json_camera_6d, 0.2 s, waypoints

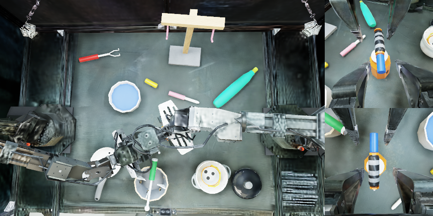R 14 72 667, -29 23 93, -41 -91 10, 44. L -32 107 678, 81 -31 49, 41 90 -11, 39. Camera 843, -3 -11 -99
{"right": {"position": [0.014, 0.072, 0.667], "rotation": [-0.864, 0.356, -0.357, -0.413, -0.906, 0.097], "gripper": 0.044}, "left": {"position": [-0.032, 0.107, 0.678], "rotation": [0.406, -0.292, -0.866, 0.414, 0.903, -0.110], "gripper": 0.039}}

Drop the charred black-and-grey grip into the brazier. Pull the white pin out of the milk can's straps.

{"right": {"position": [0.018, 0.079, 0.677], "rotation": [-0.868, 0.366, -0.337, -0.421, -0.901, 0.107], "gripper": 0.045}, "left": {"position": [-0.032, 0.103, 0.677], "rotation": [0.401, -0.299, -0.866, 0.424, 0.898, -0.113], "gripper": 0.038}}
